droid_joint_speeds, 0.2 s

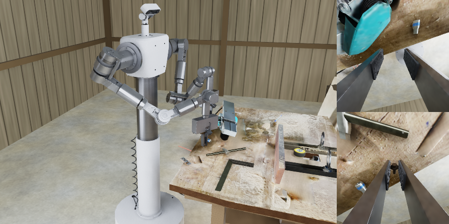R joints 146 -105 -134 -59 30 108 78, 406 -10 56, 0 0 -100, -49 -87 0, 14. L joints -96 -116 127 -123 26 141 -7, 338 230 137, 0 -1 -100, -24 -97 1, 39. Torso joints 399. Base. Head 0 46. Camera 989 -1602 875, -43 83 -34, 89 46 0

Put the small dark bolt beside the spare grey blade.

[0.04, 0.36, -0.26, -0.36, 0.44, 0.05, -1.24, 1.00, 0.00, 0.00, 0.00, 0.00, 0.00, 0.00, 0.00, 0.58, 0.000, 0.000, 0.000, 0.00, 0.00, 0.00]
